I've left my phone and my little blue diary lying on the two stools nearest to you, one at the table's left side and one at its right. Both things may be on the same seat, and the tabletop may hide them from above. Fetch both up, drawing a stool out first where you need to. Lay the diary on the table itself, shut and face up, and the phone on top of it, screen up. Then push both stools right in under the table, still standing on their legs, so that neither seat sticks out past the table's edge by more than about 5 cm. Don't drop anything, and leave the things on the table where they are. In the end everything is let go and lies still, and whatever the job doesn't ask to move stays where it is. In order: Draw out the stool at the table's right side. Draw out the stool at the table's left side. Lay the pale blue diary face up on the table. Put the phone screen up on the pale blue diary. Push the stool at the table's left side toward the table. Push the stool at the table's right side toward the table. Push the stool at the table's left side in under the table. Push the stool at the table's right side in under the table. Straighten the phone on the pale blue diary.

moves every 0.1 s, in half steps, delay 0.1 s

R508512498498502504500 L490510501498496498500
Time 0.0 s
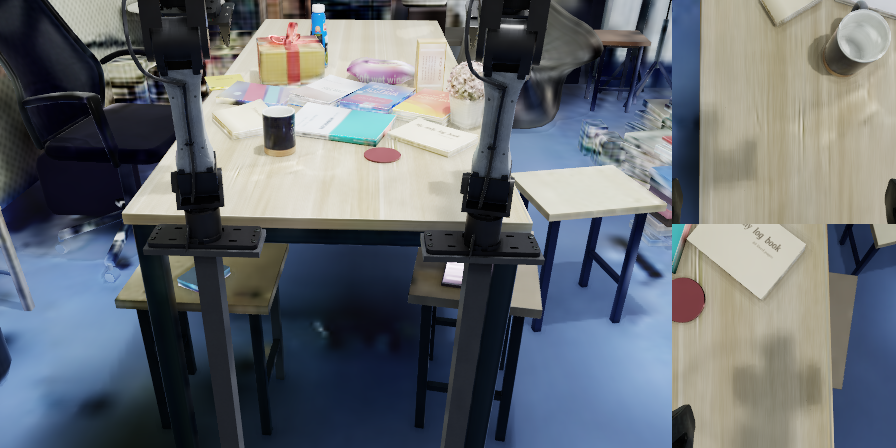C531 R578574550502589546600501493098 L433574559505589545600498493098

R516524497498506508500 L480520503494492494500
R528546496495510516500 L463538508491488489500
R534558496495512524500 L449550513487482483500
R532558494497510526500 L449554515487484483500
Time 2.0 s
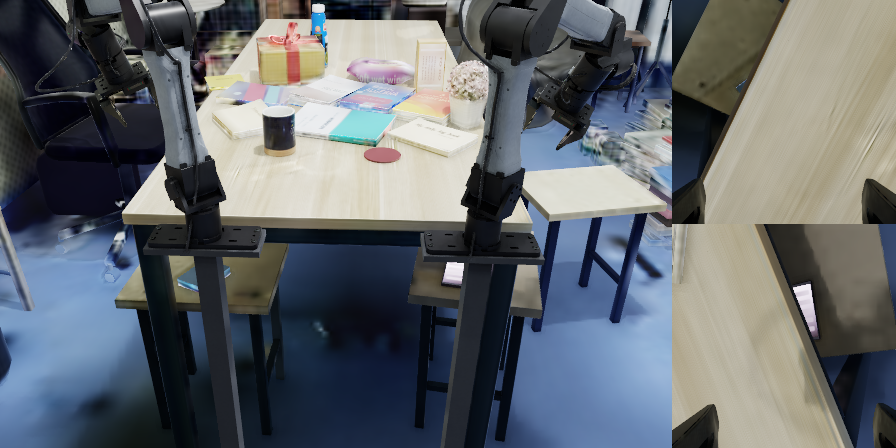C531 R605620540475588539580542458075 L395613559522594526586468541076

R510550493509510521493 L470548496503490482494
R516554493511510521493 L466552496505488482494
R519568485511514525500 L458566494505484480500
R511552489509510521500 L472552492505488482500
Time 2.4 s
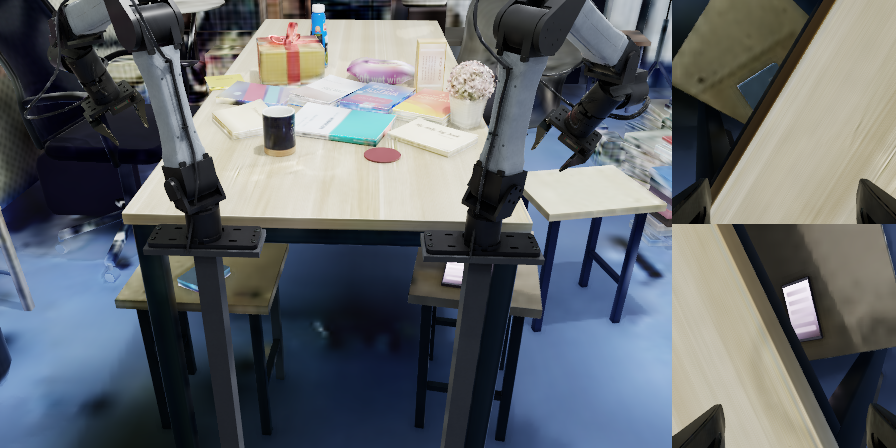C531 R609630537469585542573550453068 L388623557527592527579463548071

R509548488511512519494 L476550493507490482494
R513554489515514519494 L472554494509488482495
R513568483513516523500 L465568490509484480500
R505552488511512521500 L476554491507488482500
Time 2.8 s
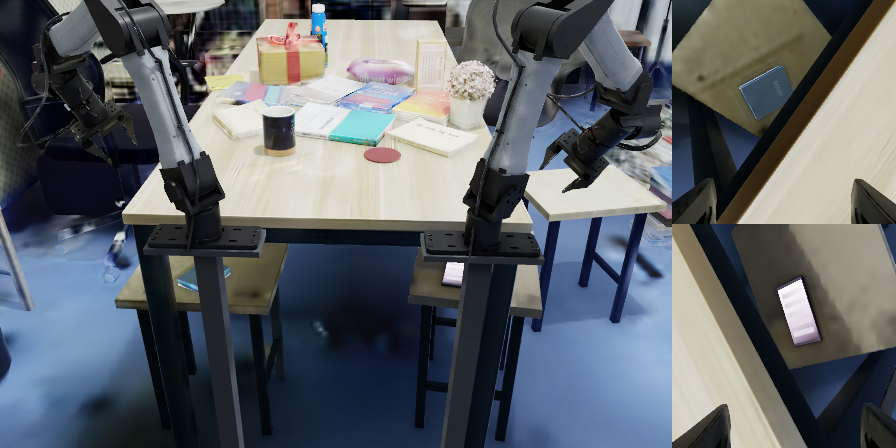C531 R612640534466581547564557448063 L383633555531590530572457554066

R505548490513512517500 L480554491511488483494
R509554488517514517500 L476558493513488485494
R507568480517518521500 L475572487513484481500
R501552488513514517500 L485556489511488483500
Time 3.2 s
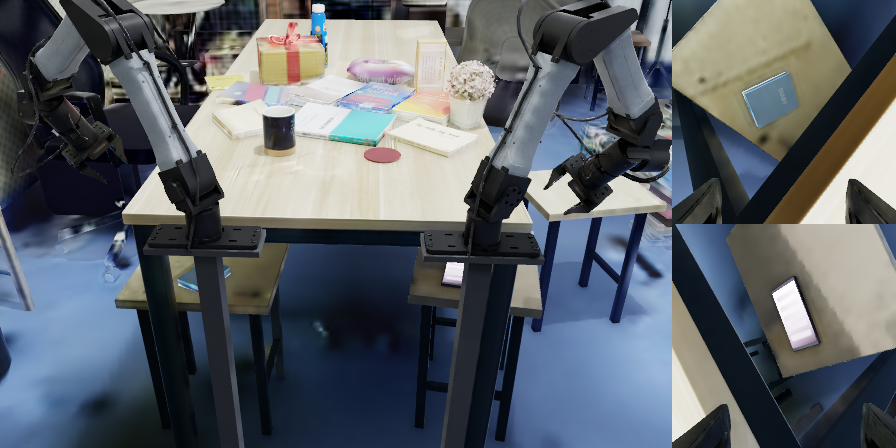C531 R615651530463577552555563446063 L378643552535587535564451559060

R501548490515514515500 L487554489513488483500
R505552488517516513500 L482556491517486485500
R501568480519520519500 L481572485517484483500
R495550486515516517500 L493556488513488485500
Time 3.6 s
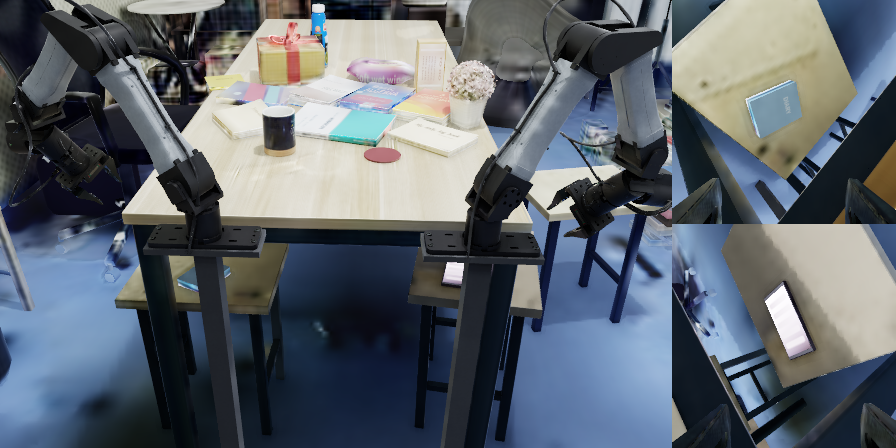C531 R616661526463572559546569444063 L374654549538583541555445562060

R495548490517516513500 L495554490515486485500
R499552490519518511500 L491558489519484487500
R495568482521524515500 L489574483521480483500
R491548487519518513500 L499556484517484483500
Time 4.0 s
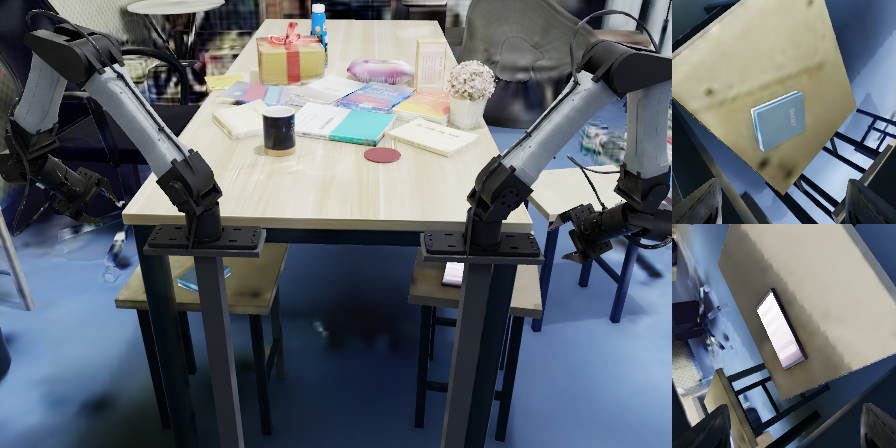C531 R617672523465567566537574444063 L371665546538579548547439564060

R489546489519520511500 L501554488519486485500
R492550492522522507500 L497556490523484489500
R487564485523526511500 L495572484523480487500
R482546491519520513500 L503552486519484485500
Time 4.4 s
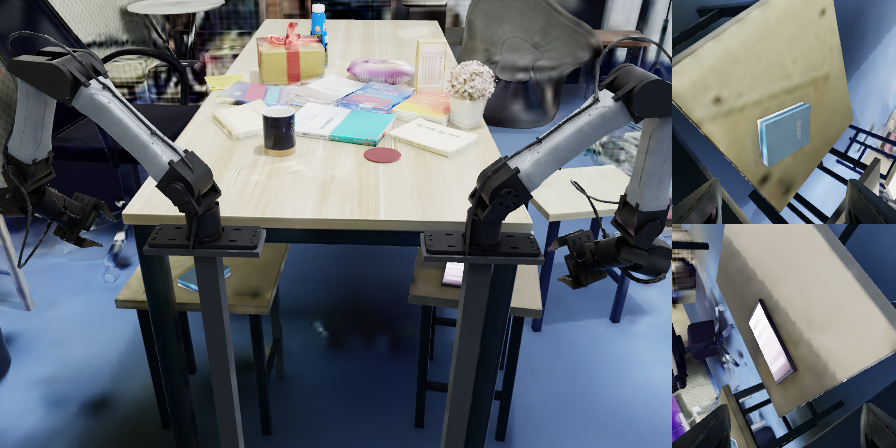C531 R616683519470561573528579445063 L370676543538574556537432563060

R486542493522520509500 L507550488521482487500
R494546496522522503500 L501556490525480491500
R493558490524528505500 L505570482527476487500
R496540496520522505500 L513550485521480485500
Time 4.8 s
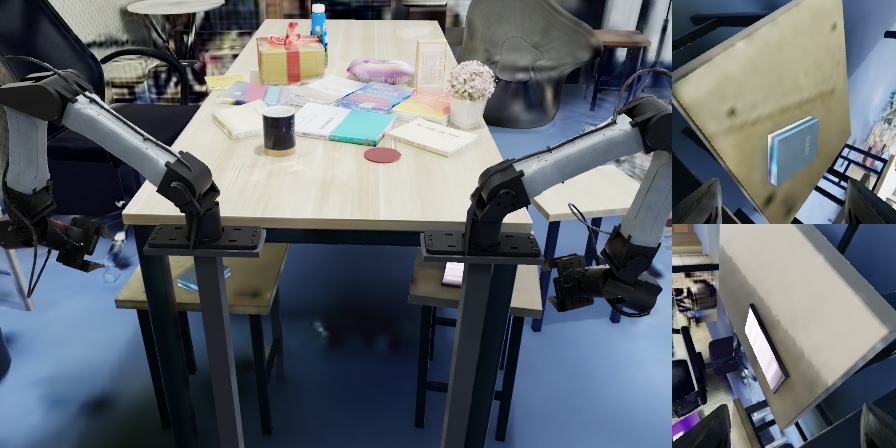C531 R612693517475555580518584448063 L370688540535568565529426561060

R498538498522524503500 L513548489525480487500
R500546498524526501500 L505550490529476492500
R492554494524530503500 L509560486529472490500
R484552497526532505500 L513564483531470488500
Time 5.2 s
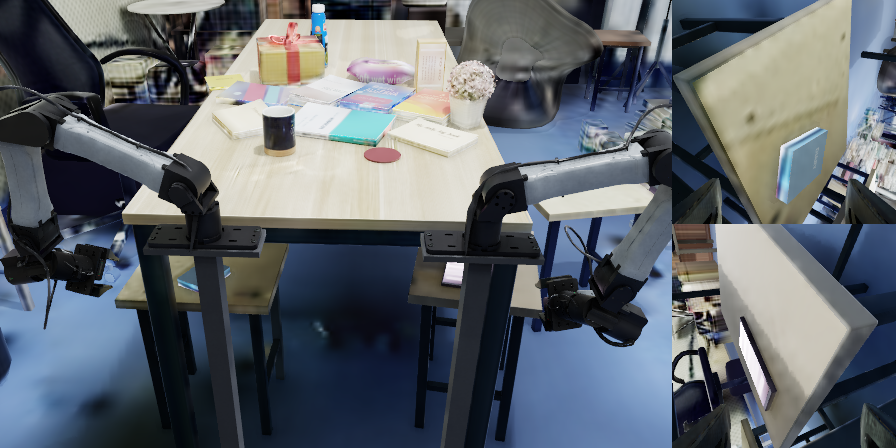C531 R610703515484548586509588453063 L372699536530560574519420557060

R490548503526530503500 L511558487533470490500
R494540506524528505500 L509550490533472490500
R499522512520522505500 L502540494531474492500
R505508516516516505500 L494528500530478496500
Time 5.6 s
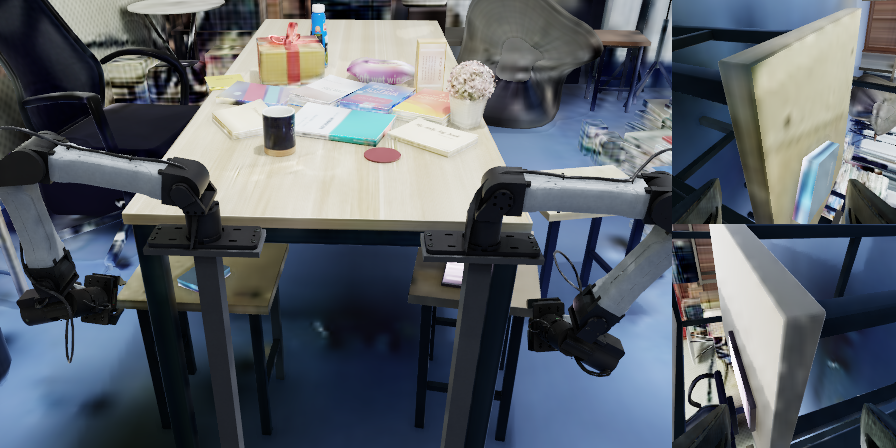C531 R606713514495541591504591459063 L376712532522550584508413549060

R511500519512512505500 L492520500526480497500
R505496518512510507500 L494516500524482497500
R495494520511506511500 L496510500520484497500
R485492517511506515500 L494504502518488497500
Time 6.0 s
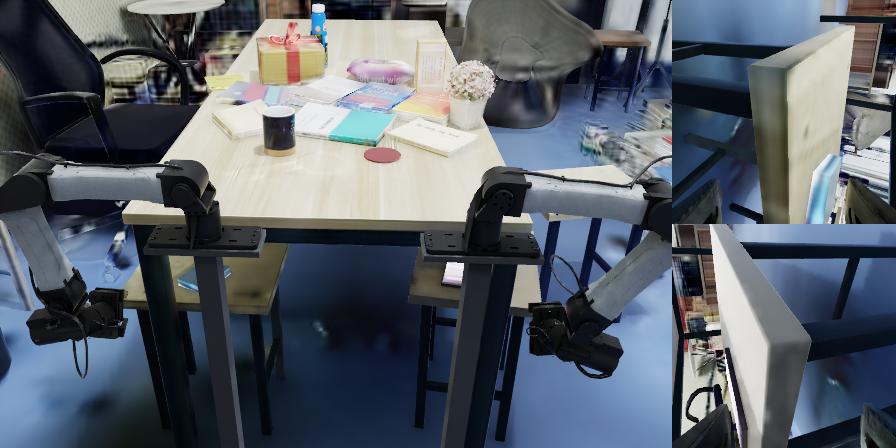C531 R609715516501539592505592461063 L376717532514542590505409542060

R485492513509504513500 L494498508514490495500
R485490509509504511500 L491498512512492497500
R487490509510504507500 L495500516512494497500
R490490507510502505500 L503502518510494493500
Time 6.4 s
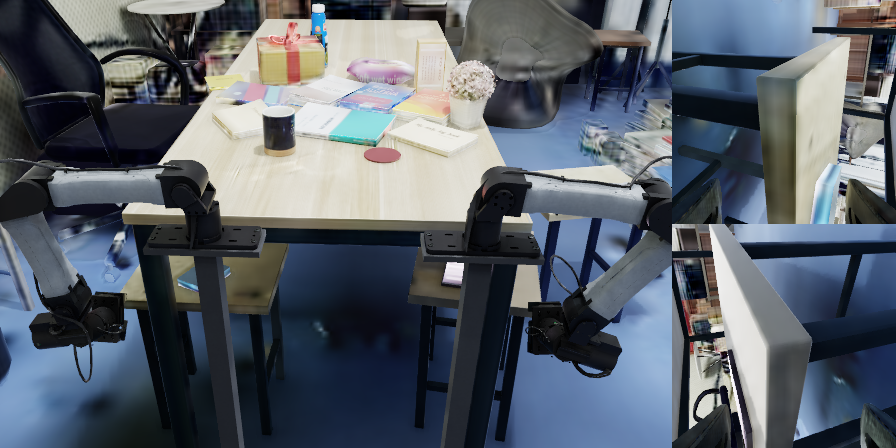C531 R609715516501539592502592461063 L375719532510540591504408539060

R488490507510502507500 L507502516510496493500
R490492507508502504500 L509498515511496491500
R496494504 L509496511511498491500
R498496504 L508494506508498492500
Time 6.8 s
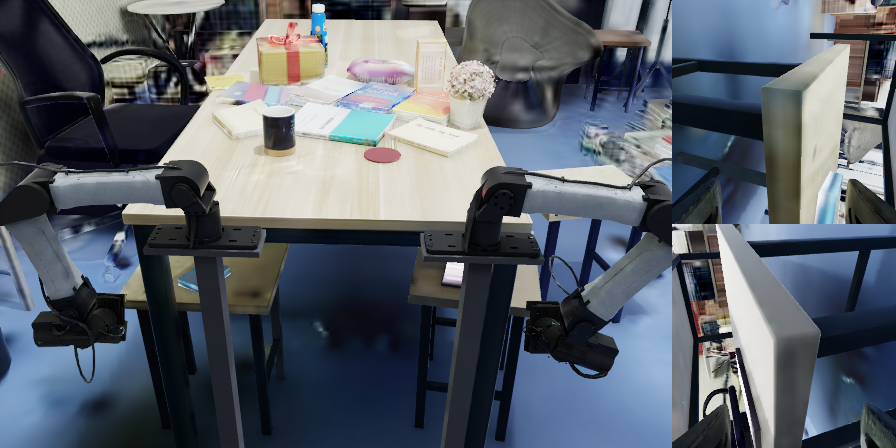C531 R608715517501536593499593464063 L375720533508538592503408538060

L506492506508498494500
L504492506508500496500
L506492506508500496500
L504494506506500498500
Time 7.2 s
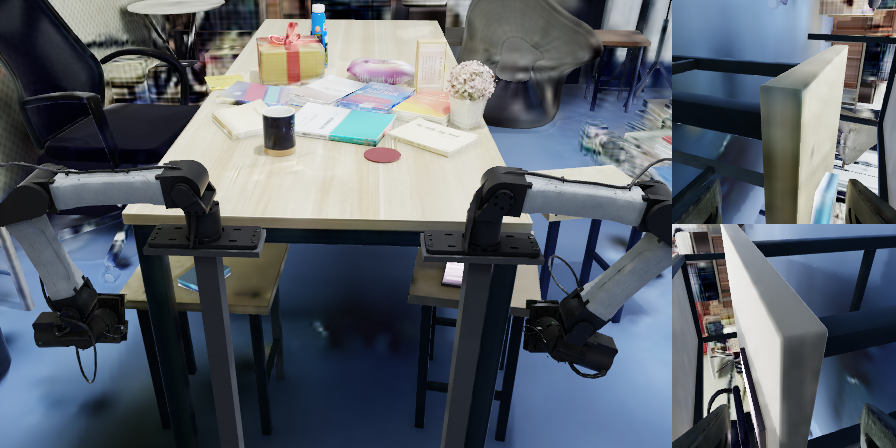C531 R608714518501534594499594466063 L375720534508537592501407537060

L502496504
hold
hold
hold
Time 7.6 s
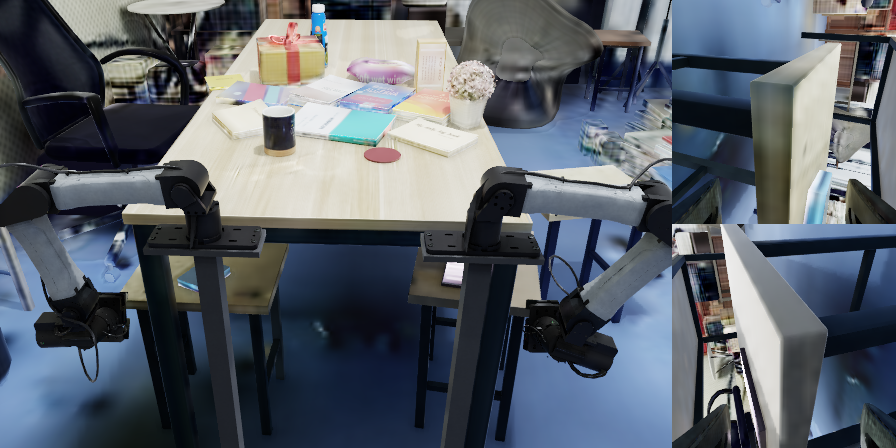C531 R608714518501534594499594466063 L376719534509535593500406535060

hold
R500502508 L500506508
R499502516 L501510516
R494506532500498506500 L508516535
R492508544501500512500 L513520547500498492500
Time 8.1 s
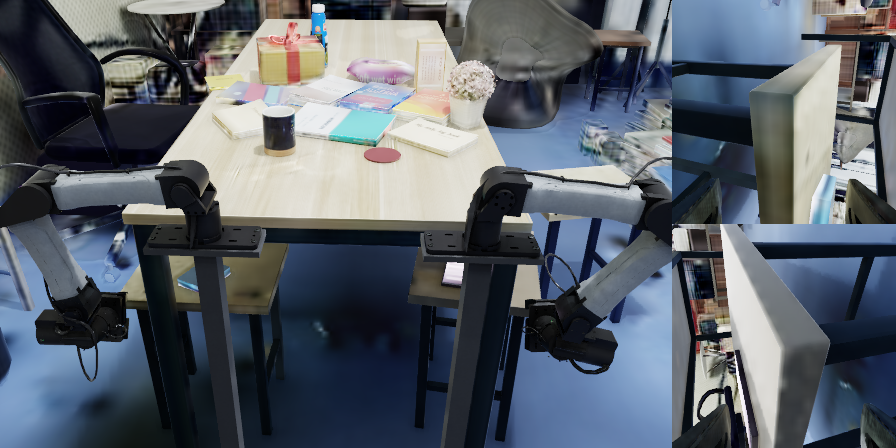C531 R608715519502536593505593464063 L374720536507535593505406535060

R491510548501502518500 L517522551499496486500
R487512547502506528500 L521522547497494478500
R488510533502508530500 L518520535495494476500
R491512522500508530500 L509518523493494478500
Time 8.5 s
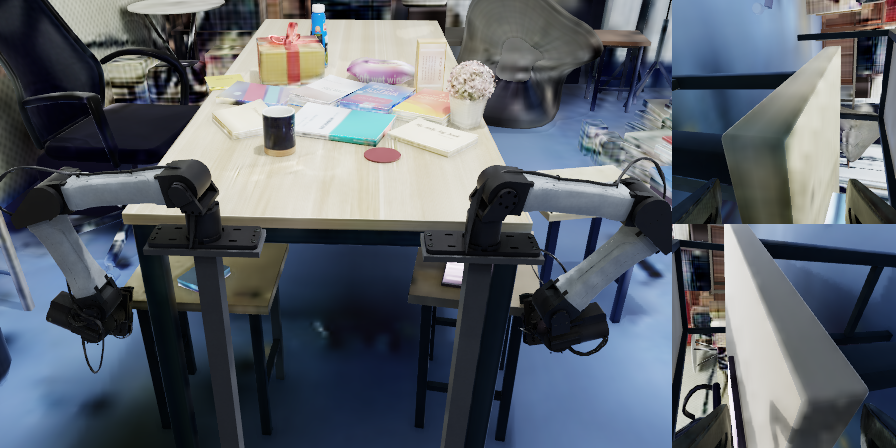C531 R608716527501535594511593466063 L376723545508533594509406532060

R499508510497508524460 L502514508493494486460
R508506504497506514460 L492508502494494494460
R512506501496506506460 L488506499494494500461
R514496503502502502468 L488502501496496500468
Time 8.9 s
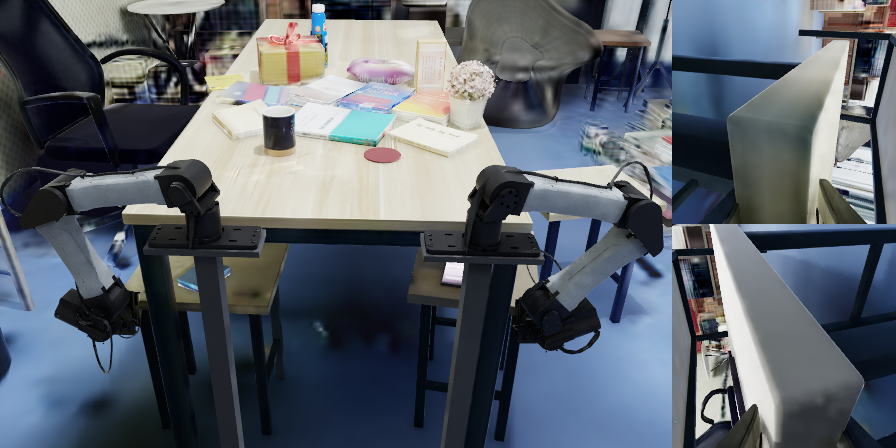C531 R606718529500536593500593464033 L378725547510533594501406533033

R514498501502502502468 L488502501496496500468
R516498501502502500468 L488502501496496500468
R516496503 L488502501
R514498503 L488502499
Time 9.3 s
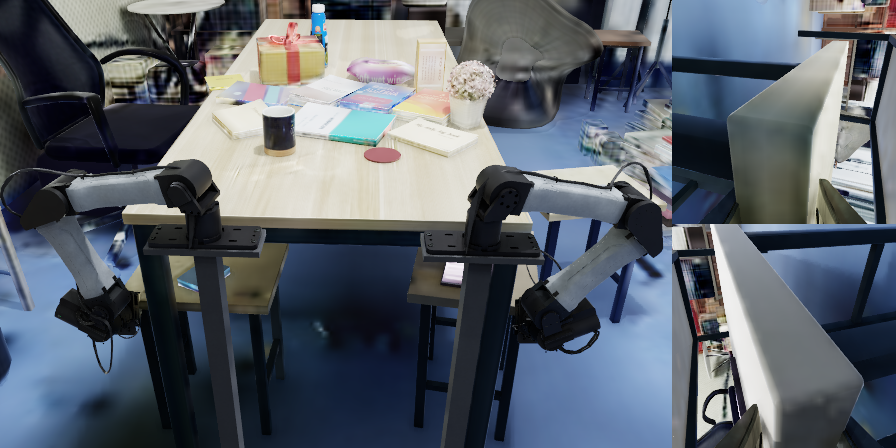C531 R606718529500536593499593464033 L378725547509533594501406533033

R518492503 L486498501
R520488505502500496490 L484492503498498502490
R526474509506498492490 L476480507502500504490
R531460514509496488490 L469468512504500508490
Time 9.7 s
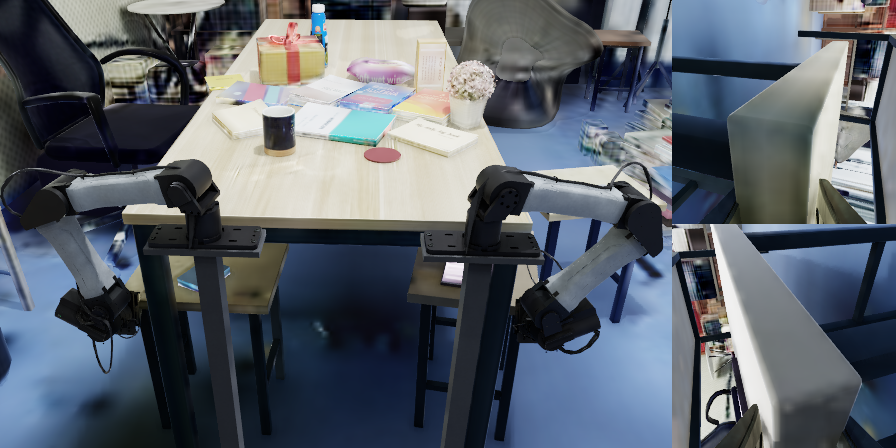C531 R606718529500535594498594465033 L378725547509533594501406533033

R545452515511494487490 L459454518507502510490
R557444513513494485490 L449442521509504515490
R580442504513494481490 L427438516511502517490
R598442496515494477490 L409434511511500517490
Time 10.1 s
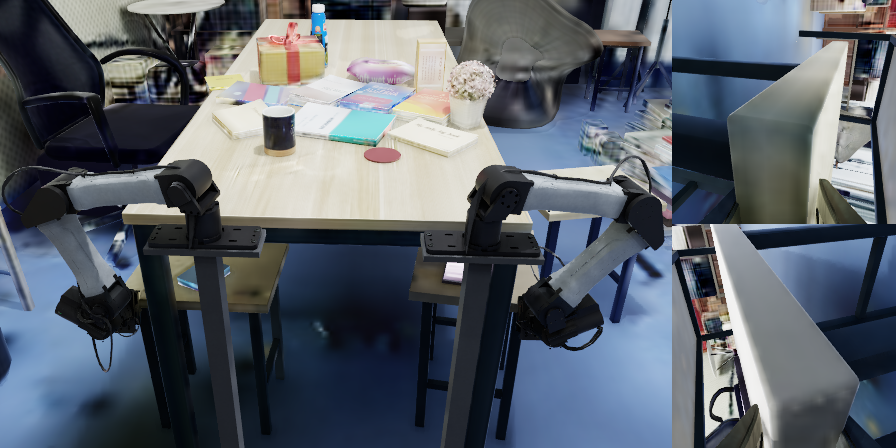C531 R607717531497536593495593464032 L378724548510534594501406534033

R615442490517496475490 L394434502513500519490
R623442485518498473490 L374434495513498519490
R627442483517500475490 L358432488513494521490
R607442488517502475490 L374432489513492521490
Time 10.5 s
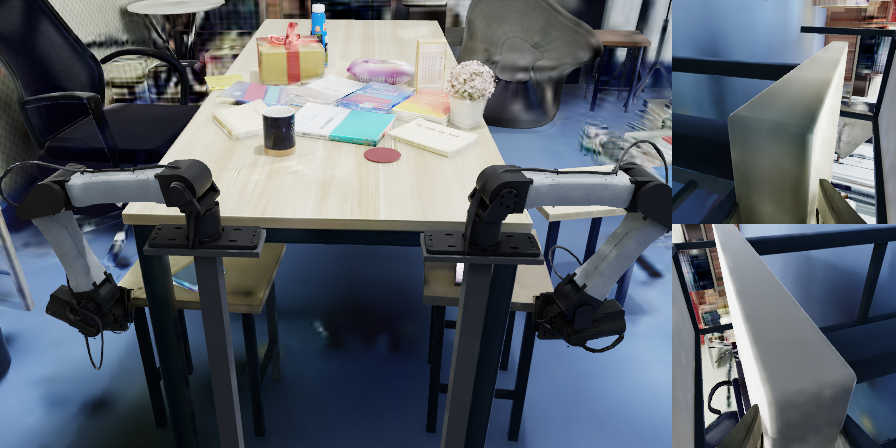C531 R616716529493536593498593464032 L373724549512534593502406534033

R609440488517504475490 L370428489513492521490
R615438486517502479490 L365428486513492519490
R607438488517502477490 L378428491513494519490
R621434485517506477490 L371426487513492521490
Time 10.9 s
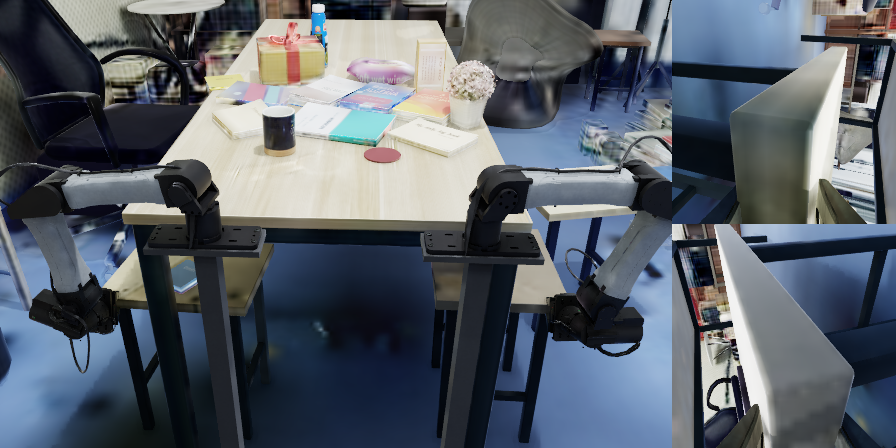C531 R623716528492536593500593464032 L364724547509535593502406535032

R625432481519506479490 L365424482513492519490
R615434484519506479490 L377424487513494521490
R625430483519508477490 L371422483513492521490
R627428479519508481490 L367422481515492521490
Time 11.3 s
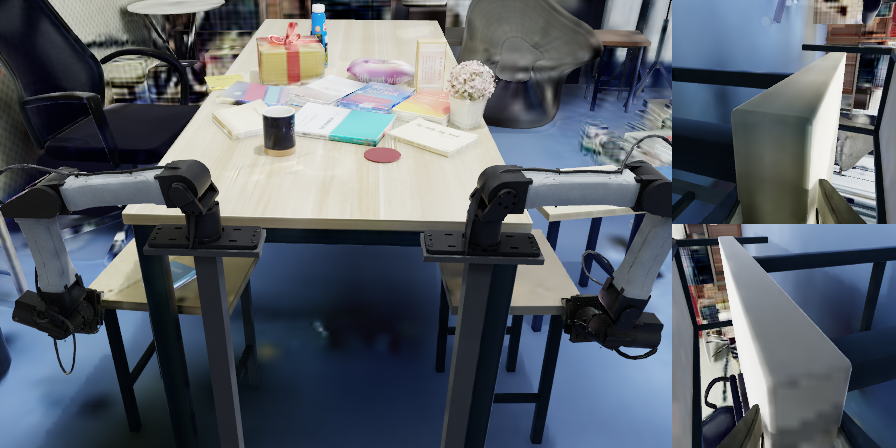C531 R631715526491536593502593464032 L356723546507536593502407535032

R615430482519508479490 L381424485515494521490
R623428479519510479490 L375424481515494521490
R625428477521510481490 L375426475515494519490
R642428474521508479490 L369424477517494521490
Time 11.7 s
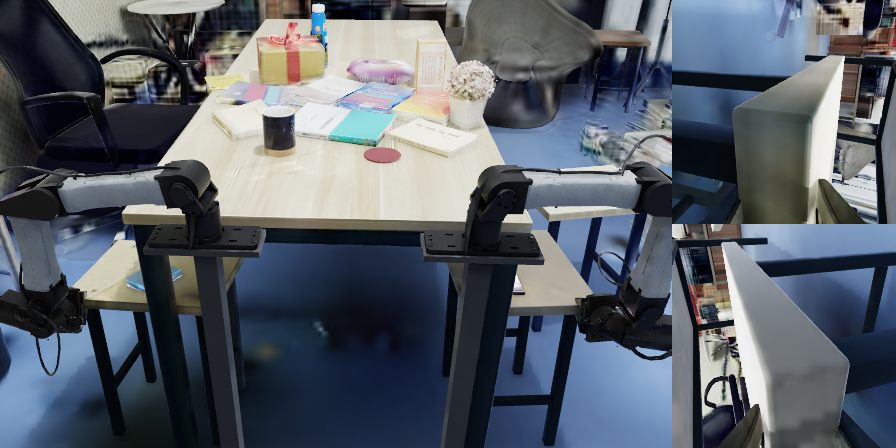C531 R639714525489536593502593464031 L346722545504537593502407537032

R626434473521512477490 L391430476519494521490
R624434469521512475490 L391430472519494521490
R624434469521512477490 L387430472519496521490
R628440471519508477490 L391440476515496523490
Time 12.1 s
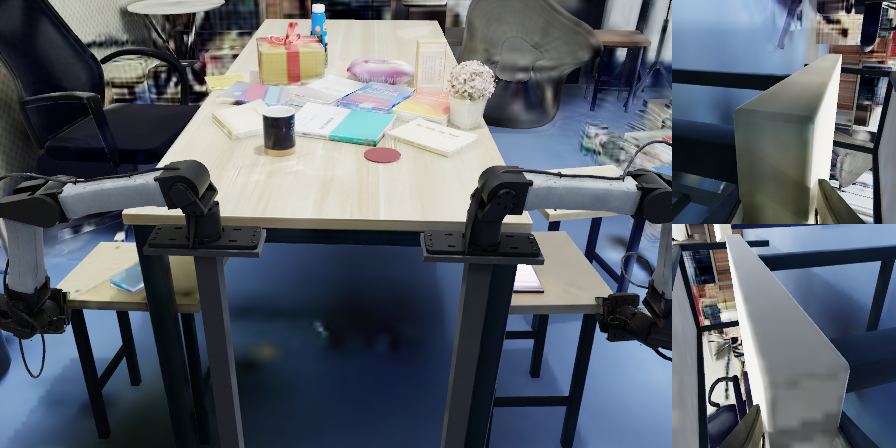C531 R649712523488535593502594465031 L337721543503537593499407537032

R628446469517510477490 L395450474511494523490
R598466471513510479490 L419464477507494520490
R568482474509508480490 L439476483503496518490
R539494478507506486490 L459490482501496510490
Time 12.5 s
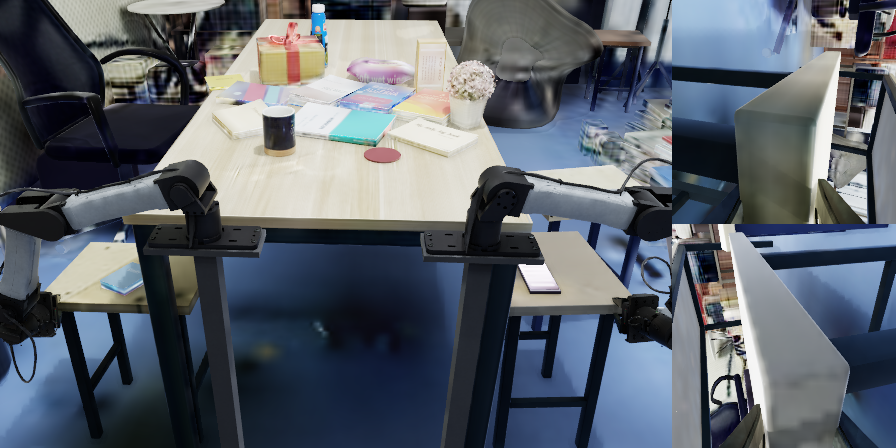C531 R658712522487534593503594466030 L332723542502535594499406535032

R527500485503504488490 L473500482500496506490
R521506489500502492490 L481506483500496506490
R512508495498500494490 L489510483498496504490
R508512494496498494490 L493514486498496502490
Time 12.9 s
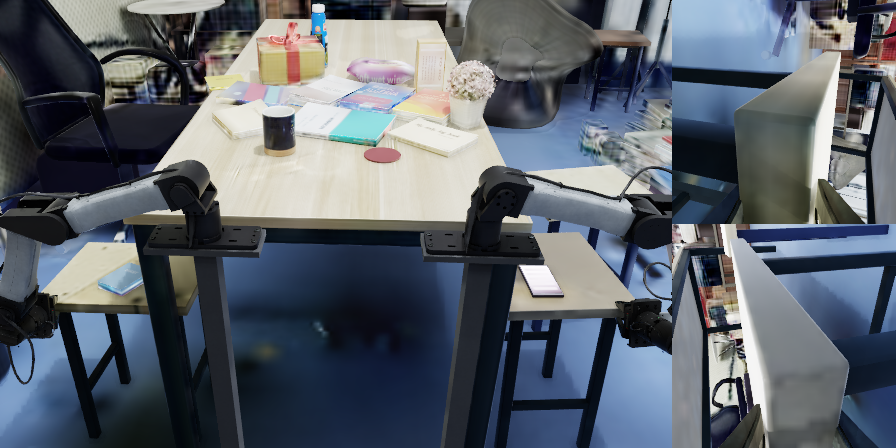C531 R659713521489532594503595468030 L331723542501534594499406534031

R500516496494498496490 L499516488
R498520496494498498490 L503520488496498500490
R494522496494496500490 L507522490
R490524497492496500490 L508522492496500498490
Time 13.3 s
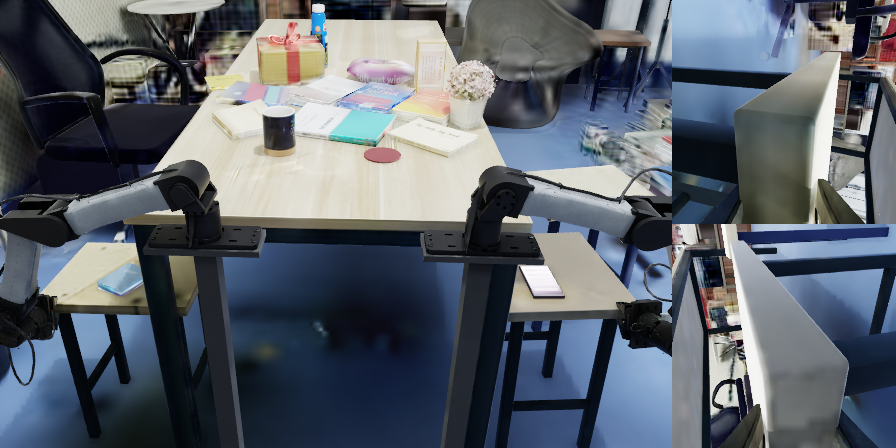C531 R660714521489532594503595468030 L330723542501533594499406533031

R486526499492496500490 L512522493
R484524499492496502490 L512522493
R482522499492494504490 L512522493
R482522499492494502490 L514522493
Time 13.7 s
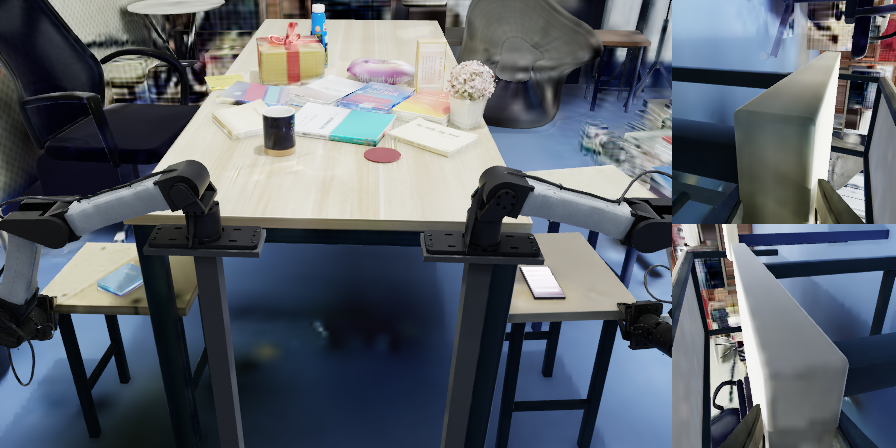C531 R660714520490531594503595469030 L330724542501533594499406533031

R484522499492494502490 L514522493
R484522499492494502490 L515522491
R484522499492494502490 L515522491
R484522499492494502490 L514522493
R486520501492496502490 L512520495
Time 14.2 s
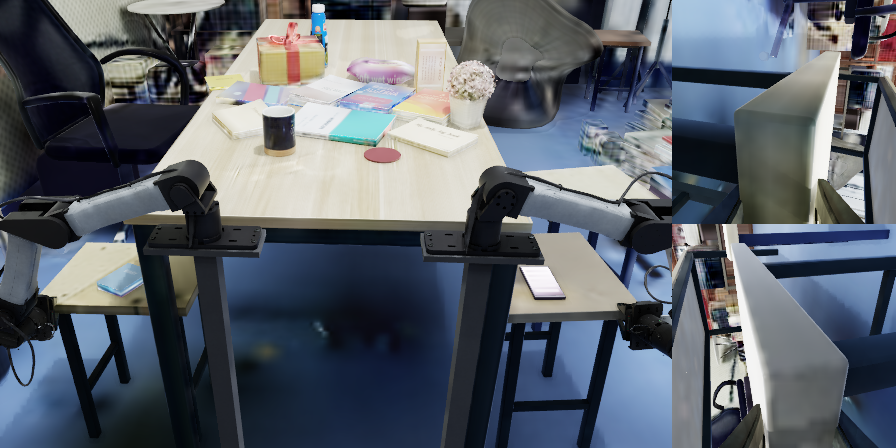C531 R660714520490531595503595469030 L330724542501533594499406533031

R486518501492496502490 L512518497
R486518501492496502490 L508516496
R484516501492496502490 L504514498
R484516501492496502490 L504514498494500500490
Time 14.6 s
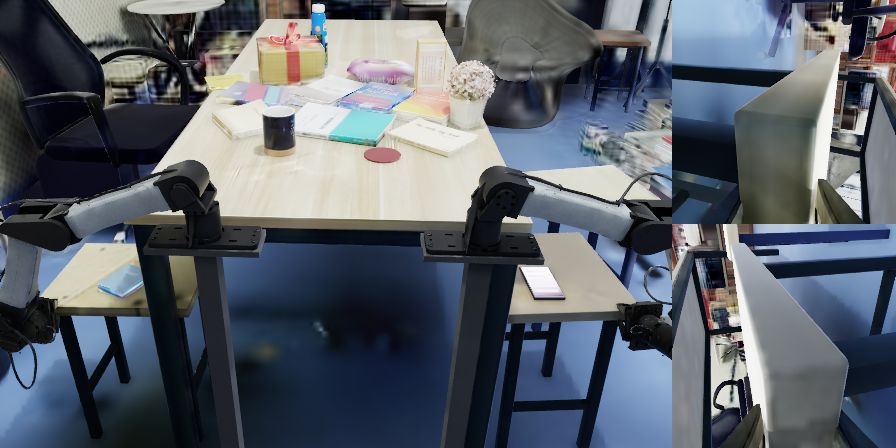C531 R660715520490531595503595469030 L331724541501532595498405532031

R486516499492496504490 L504514498
R488514499490494501490 L502512498
R490514499490494501490 L504512498
R490514499490494501490 L502512498
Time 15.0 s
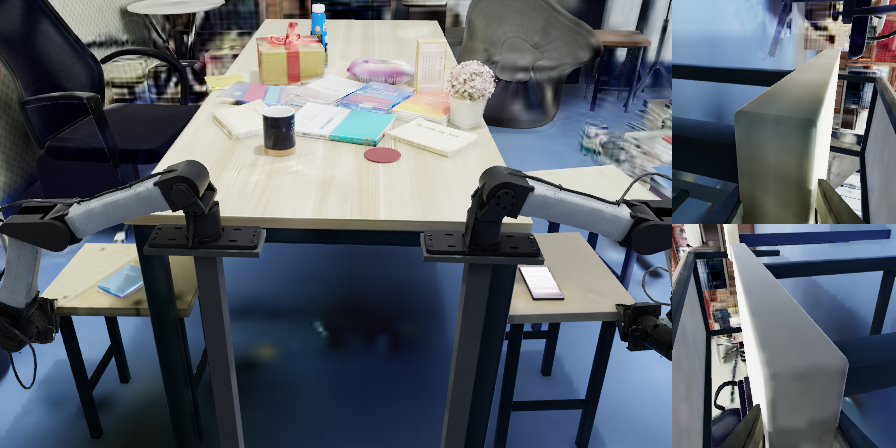C531 R659715520490530595503595470030 L331724541501532595498405532031

R490514499490494501490 L504512498
R492514500490494501490 L502512498
R492514500490494501490 L502512498
R492514500490494499490 L502512498
R492514500490494499530 L502512498494498500529
R492514500492496502530 L502512498496498500529
R494508500494496500524 L504508500498500500523
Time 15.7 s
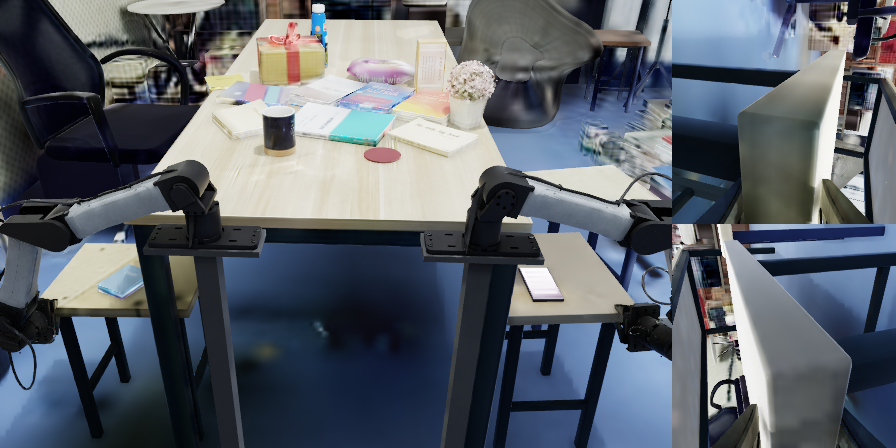C531 R658717521487536593504593465047 L331727540500536593498407536047

R508486496510506499500 L504480508512502499500
R516476495516510497500 L502478508512502501500
R516476497516510497500 L504480508512504499500
R516478499516510497500 L504480508512504499500
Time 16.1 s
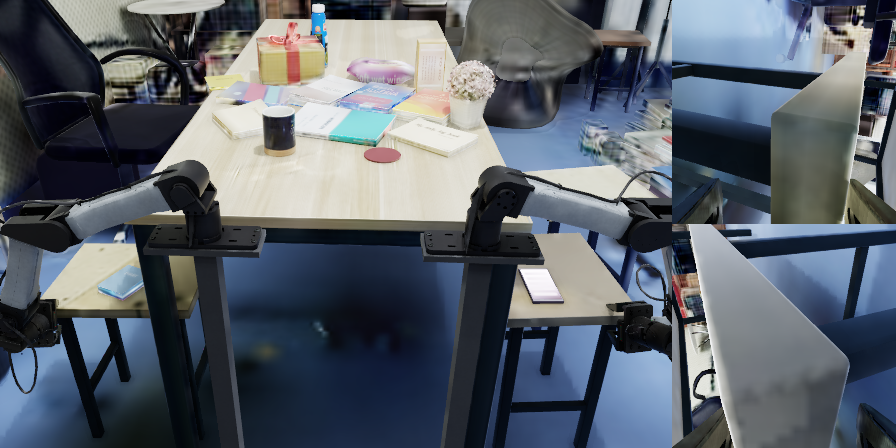C531 R656720521483541590504591459059 L331728539499539592497408539059

R514478503514508497500 L502478508512502501500
R514476493512506499500 L502472494514502501500
R517476479510504499500 L505468478514502499500
R526470459503496488500 L504462462518506509500
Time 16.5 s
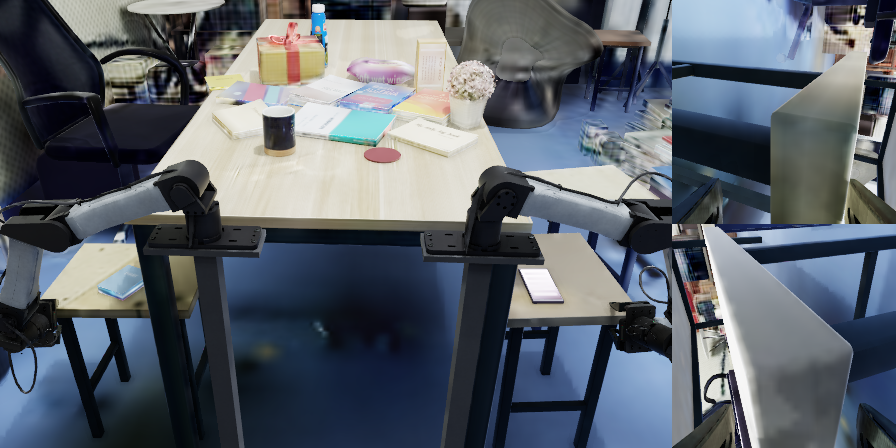C531 R656717520485536592500593463059 L332728539500540592497408540060

R535468446495488476500 L503456454525510523500
R522470461486476463505 L498458462524510543500
R505478480479466455505 L497462478523512559500
R488470493474462458510 L509462488513512557508
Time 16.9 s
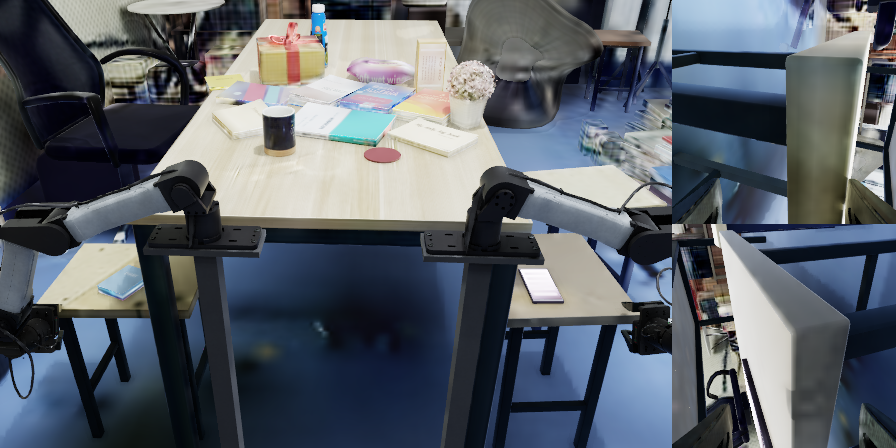C531 R658713513484537591505593463062 L335728534502539592506408539060

R498450498470458456508 L517462491501510554508
R502442504470458456510 L524456495493510550508
R496444508468456458507 L528450500489510545500
R485452511468458462509 L530442504486512543506
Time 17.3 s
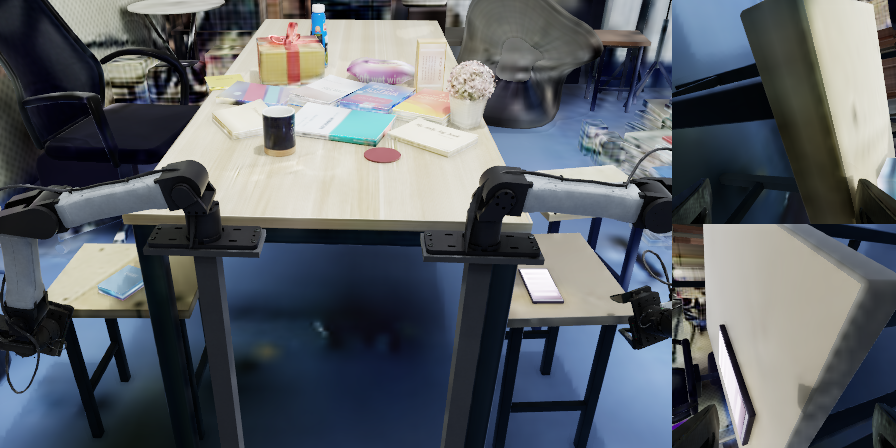C531 R654709513476551583528585456076 L340728532495546589532417545071

R477458511466458466507 L529434512485514545505
R477462515466458468509 L527424524485516545507
R479464517464460468506 L522414529487518545505
R483468521464460468508 L516406537489522545508
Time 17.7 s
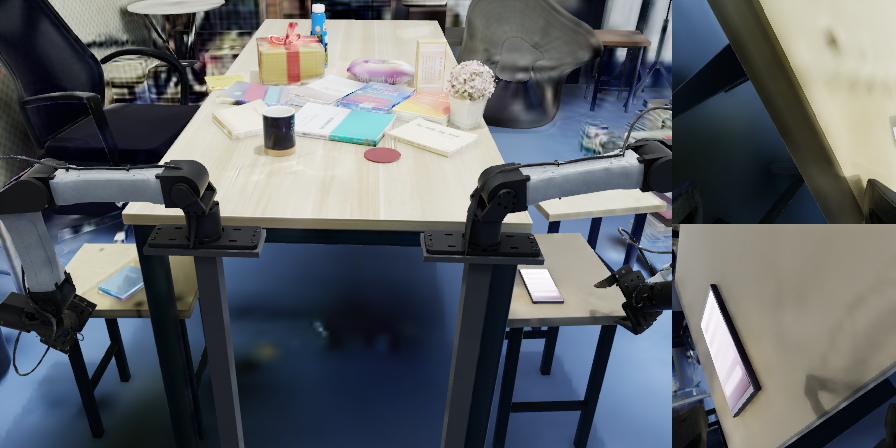C531 R647704516469566569549573453087 L349726530487562577549436559079

R481470523464462468506 L508396544493526546506
R483474525464464468507 L491390558497532548508
R480476527464464468500 L476384571499536548506
R480478533464466466500 L469392582503542546509
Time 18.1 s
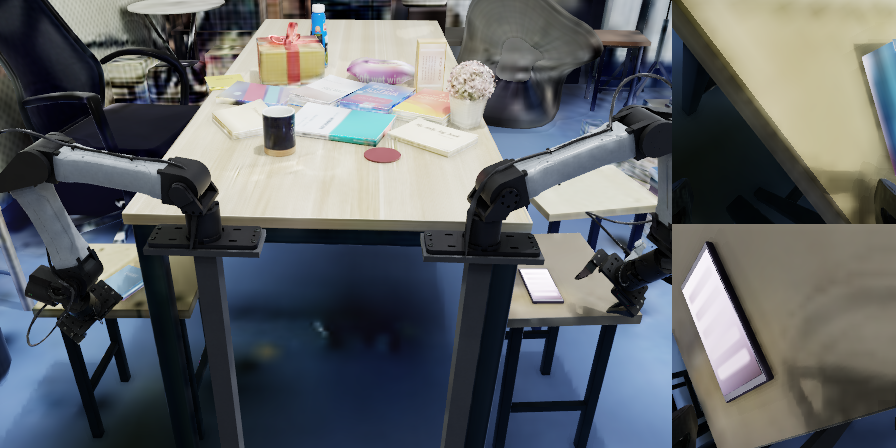C531 R640702521467579551568557455096 L360723531485576563564459565089

R478480537464468466500 L469400592506546542506
R476482541464470466500 L469410596510550537500
R475486545466472466500 L472416601510554529500
R473488549468472464500 L474418603513556525500
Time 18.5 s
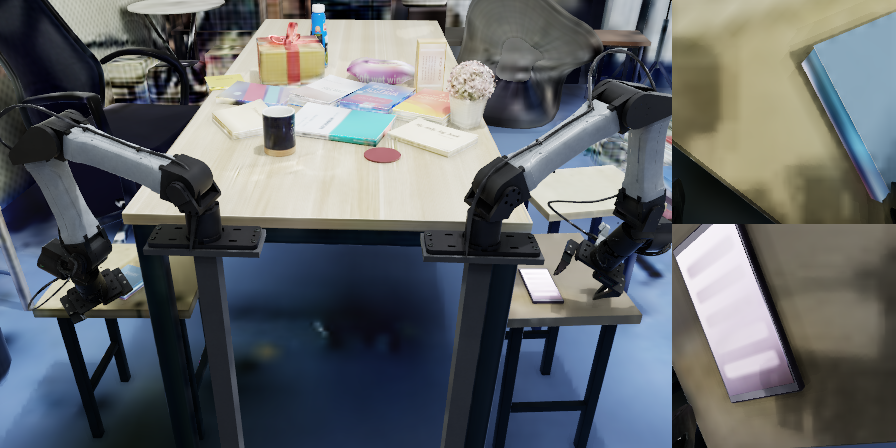C531 R633701528471590532584540463097 L363720537487584553581478555096

R471488550468472464500 L466416608517558525500
R490484532476484471500 L456410602529546522500
R511482513485496479500 L454408604541536518500
R528480502493504484500 L454406606549528515500
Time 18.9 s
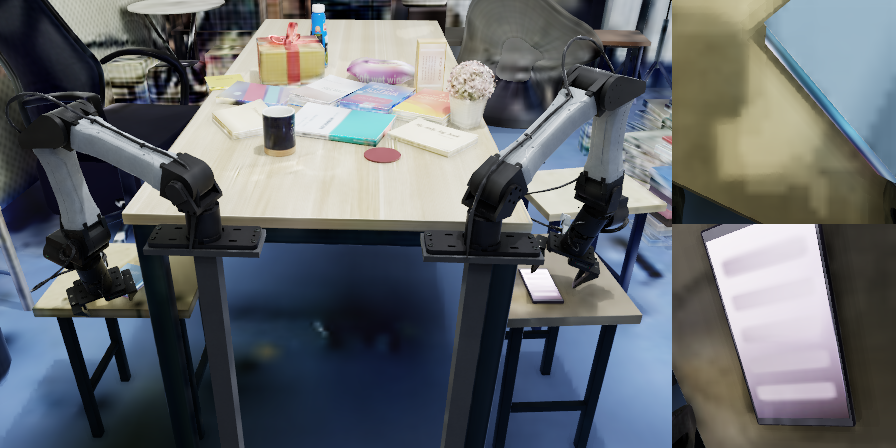C531 R624703536478596516593525475097 L365721538494592540590487543096

R532478500495504486500 L456406604551526515500
R530478504497504488500 L456406604551526513500
R530476506499504488500 L456406604551526513500
R524480505501502490500 L456406604551526513500
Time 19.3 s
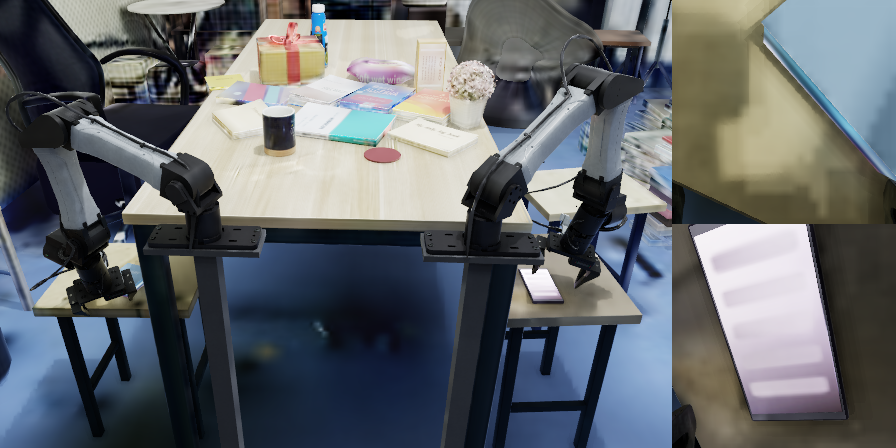C531 R625702535481597514594522474097 L365721538494592539590488542096

R514488503500502494500 L456406604551524513500
R504498498 L456406604551524513500
L456406604551524513500
L456406604551524513500
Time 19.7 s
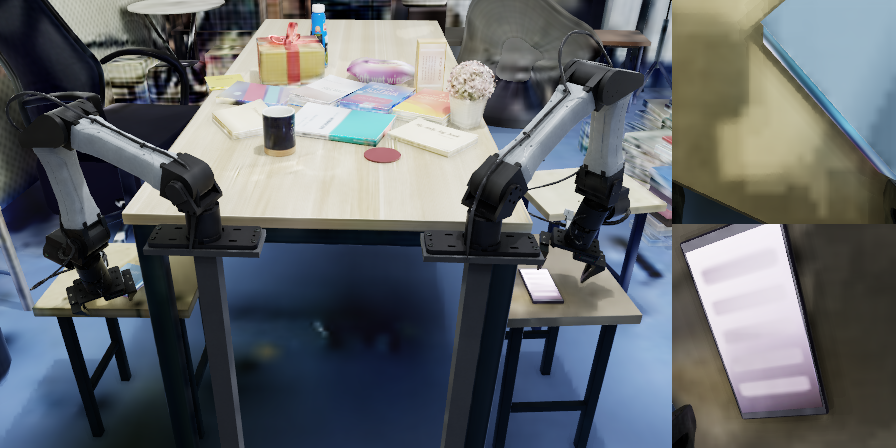C531 R628700536485598514594518473097 L365721538494592539590488541096

L456406604551524513500
L456406604551524513500
R500500500 L500500500500500500500
hold
L498494506
L496492508
L496490508
L496488508
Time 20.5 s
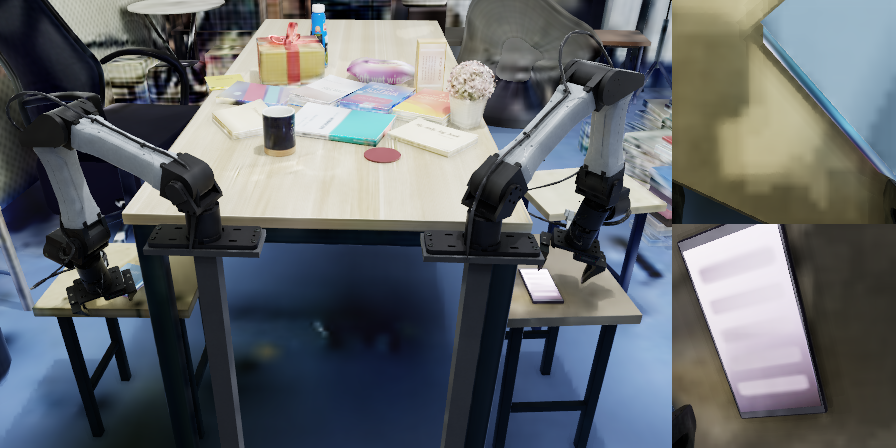C531 R628700535485598514594518472097 L365721538494592539590488542096

L496486506
L496484508506502500500
L494482508506502500500
L491480510508502502500
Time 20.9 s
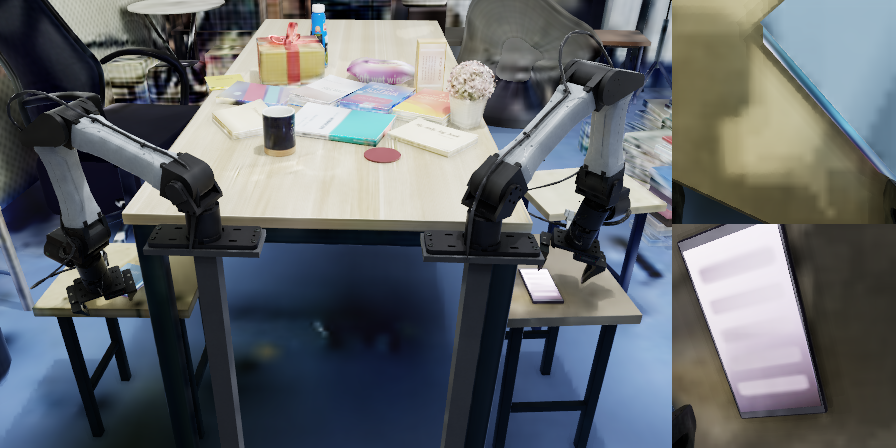C531 R628700535485598514594518472097 L365721538494592538590489542096

L493478512508502500500
L491476514510502501500
L491474514512502501500
L493472516512502501500
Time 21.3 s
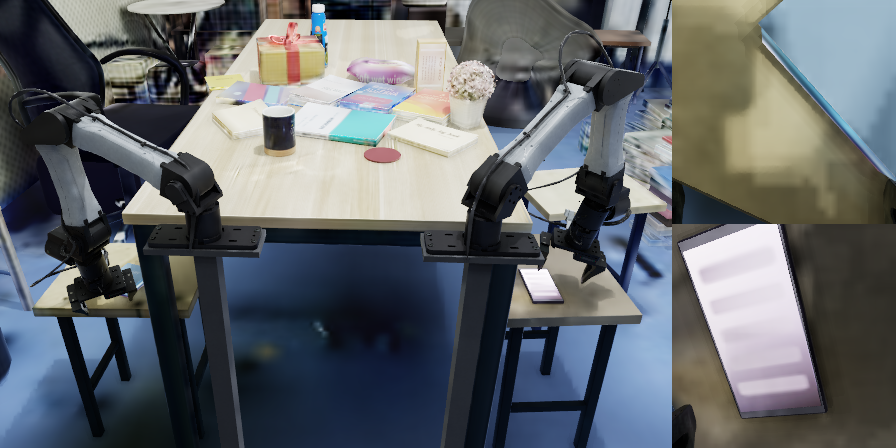C531 R628700535485598514594518472097 L365721538493593536591491541096

L493474516512502501500
L493474518514502501500
L493474520516502499500
L493474520516502499500
